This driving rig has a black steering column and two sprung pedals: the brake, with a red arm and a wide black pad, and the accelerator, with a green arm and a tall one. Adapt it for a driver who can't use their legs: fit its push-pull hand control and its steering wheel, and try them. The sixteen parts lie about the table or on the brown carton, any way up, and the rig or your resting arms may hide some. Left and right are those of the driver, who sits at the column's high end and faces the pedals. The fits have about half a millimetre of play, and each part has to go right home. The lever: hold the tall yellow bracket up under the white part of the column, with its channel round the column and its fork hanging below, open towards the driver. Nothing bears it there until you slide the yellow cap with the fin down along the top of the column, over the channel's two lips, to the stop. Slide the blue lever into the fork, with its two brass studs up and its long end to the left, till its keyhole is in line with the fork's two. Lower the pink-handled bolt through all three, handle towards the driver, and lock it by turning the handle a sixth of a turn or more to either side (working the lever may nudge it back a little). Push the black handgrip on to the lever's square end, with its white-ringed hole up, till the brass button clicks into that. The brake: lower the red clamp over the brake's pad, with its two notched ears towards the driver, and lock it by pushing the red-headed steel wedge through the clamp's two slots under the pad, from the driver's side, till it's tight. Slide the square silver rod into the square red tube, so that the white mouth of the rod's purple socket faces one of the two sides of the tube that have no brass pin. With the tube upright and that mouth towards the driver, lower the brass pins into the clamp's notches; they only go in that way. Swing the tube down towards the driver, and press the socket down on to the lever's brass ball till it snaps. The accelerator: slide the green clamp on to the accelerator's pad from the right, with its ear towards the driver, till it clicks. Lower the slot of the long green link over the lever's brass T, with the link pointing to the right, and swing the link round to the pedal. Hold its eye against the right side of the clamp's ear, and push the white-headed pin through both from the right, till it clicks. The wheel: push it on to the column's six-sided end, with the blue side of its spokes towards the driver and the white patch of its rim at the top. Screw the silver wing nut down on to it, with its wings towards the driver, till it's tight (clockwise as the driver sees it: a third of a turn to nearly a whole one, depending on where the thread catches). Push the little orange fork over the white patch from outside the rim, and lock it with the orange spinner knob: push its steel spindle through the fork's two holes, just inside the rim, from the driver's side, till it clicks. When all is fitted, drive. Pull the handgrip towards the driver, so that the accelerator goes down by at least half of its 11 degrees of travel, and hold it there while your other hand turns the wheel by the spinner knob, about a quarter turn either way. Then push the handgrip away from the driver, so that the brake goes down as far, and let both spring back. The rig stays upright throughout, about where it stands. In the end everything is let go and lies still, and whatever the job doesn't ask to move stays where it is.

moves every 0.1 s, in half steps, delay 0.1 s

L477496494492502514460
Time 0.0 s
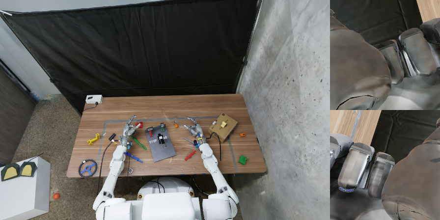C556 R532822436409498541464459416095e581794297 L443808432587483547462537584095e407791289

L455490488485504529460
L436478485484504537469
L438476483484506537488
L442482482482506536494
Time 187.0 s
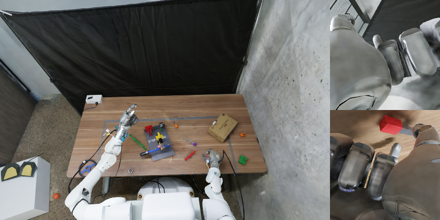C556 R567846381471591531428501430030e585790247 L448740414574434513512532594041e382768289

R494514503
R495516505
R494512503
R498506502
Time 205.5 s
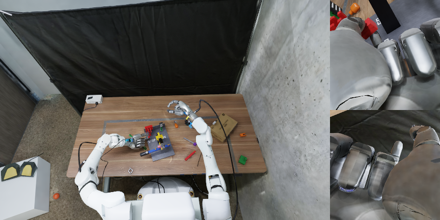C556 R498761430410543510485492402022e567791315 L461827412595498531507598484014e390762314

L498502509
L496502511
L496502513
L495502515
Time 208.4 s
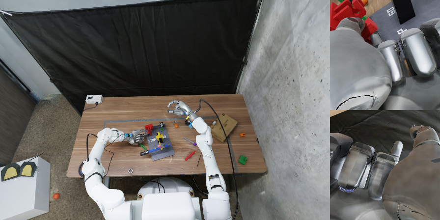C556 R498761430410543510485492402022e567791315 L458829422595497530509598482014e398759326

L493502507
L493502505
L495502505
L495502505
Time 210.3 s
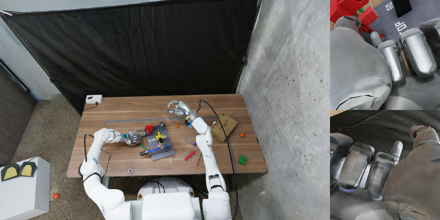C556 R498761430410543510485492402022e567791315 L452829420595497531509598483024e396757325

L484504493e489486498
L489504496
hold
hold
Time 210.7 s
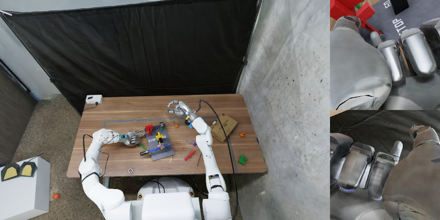C556 R498761430410543510485492402022e567791315 L450829419595497531509598482024e394756324

hold
R515520483506500489516 L495472497511496504500
R530540466511502480516 L495444493522494508500
R538552461510502476509 L497432484524494508500
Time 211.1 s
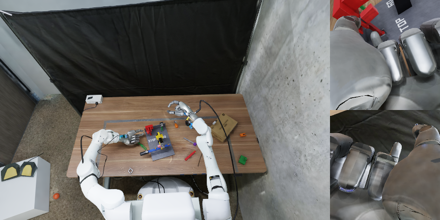C556 R500763428413547512484495401032e569792312 L449826420595498532507599487024e391755321

R535554459510500476500 L500436480524496508500
R537552459512500475500 L501436482526496507500
R537550459510500476500 L499438484523496506500
R537552459510498476500 L499440482524494508500
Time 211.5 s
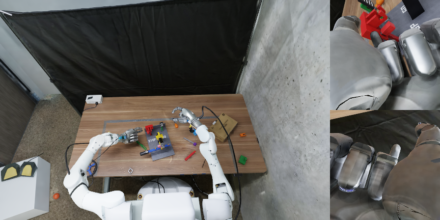C556 R507773421422560517483506402037e578794302 L448812418593497536501600505024e380752307

R539552458509494474500 L497438482524494510500
R538550461508494476500 L501444482522496508500
R538550461508494476500 L501446484523496506500
R537552459509492474500 L499446484526494507500
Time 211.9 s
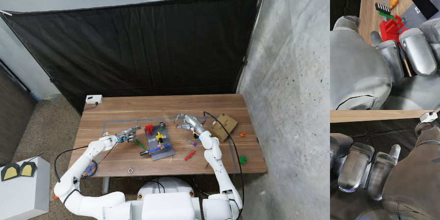C556 R514782413432571519489515402037e586793293 L447800416592496540495597522024e375746297

R536548463506492477500 L499452484522494508500e488484455
R538548463506492477500 L501456482522494508500e490486457
R539550460507490474500 L499456482526494509500
R534546463504490477500e545470467 L499466482522494508500
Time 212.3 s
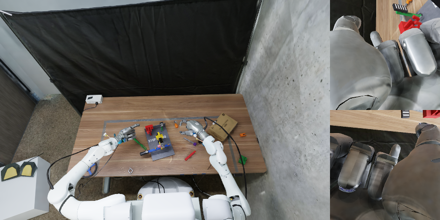C556 R521791406443580519498522403037e594789284 L446789415590493543488591539024e372742289

R536546465504488477500e544466474 L499468482522494508500
R538550463504484475500 L499462484526494509500
R535546467502486477500 L501468486522496508500
R537546467502486477500 L501468484521496506500
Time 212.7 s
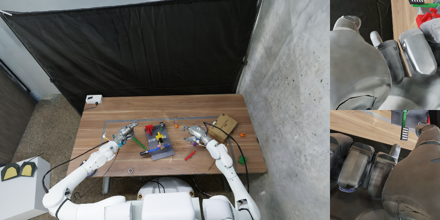C556 R527800399455588517511525404037e602783279 L445781413588491546480582554024e371737283

R540548462502484475500 L497462484526492507500
R535542469500486480500 L497472484520494507500
R535542469500484480500 L501476482520494507500
R538546465500480478500 L497464484526492509500
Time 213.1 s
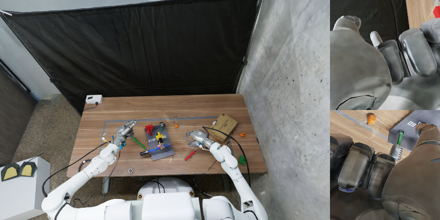C556 R533808392467593514525523406037e607778276 L444773411587488548473571566024e371738279

R533540472499484482500 L499472486521494506500
R533540472499484482500 L499478486520494507500e504536479
R536544465498478478500 L498474488526492507500e507556472
R531538472499484482500 L494478491521494504500
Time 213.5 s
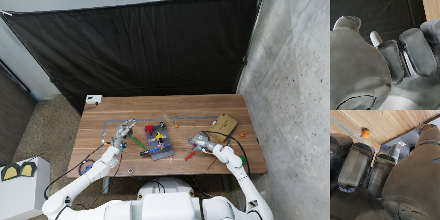C556 R539816385478597510541519411037e612772275 L444766408586485549466556576024e371742276

R534536473497482482500 L492484491521494504500
R533540468495478483500 L490480492524492508500e517566472
R530536476495482485500 L492488491519492505500e521570470
R525528481497486486500 L487490494517492503500
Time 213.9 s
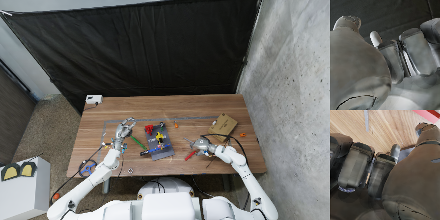C556 R546824379489599506554511417037e615767277 L444762406585481550461540583024e373752272

R521524482498486488500 L489492496515494503500
R517522483496488491500 L491494498513494504500
R514518487497490492500 L494496499511496504500e516538489
R512514490499492492500 L496496499509496502500e516536489
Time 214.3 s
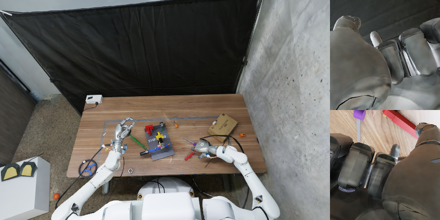C556 R549828375495600503562505422037e616764279 L442760405584479550456530585024e376759270

R511510494499494494500 L492496499508496501500
R507506495499496496500 L494498499
R504502499 L495496497509496502500
L497490494517494505500
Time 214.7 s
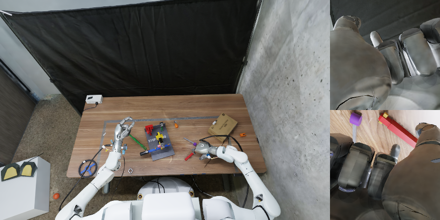C556 R551830374498600502565502424037e617763281 L442759404583477551454524586024e378764268

L493490495519494505500
L491496498515496503500
L494498499509496502500
hold
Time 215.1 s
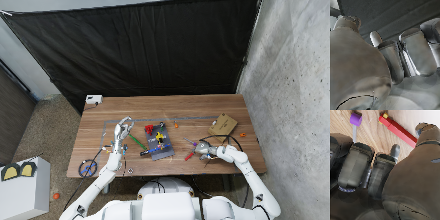C556 R551830374499600502565502424037e617763281 L441757403582474550451513586024e381768268

hold
hold
hold
R479520510500500500496
R459538522
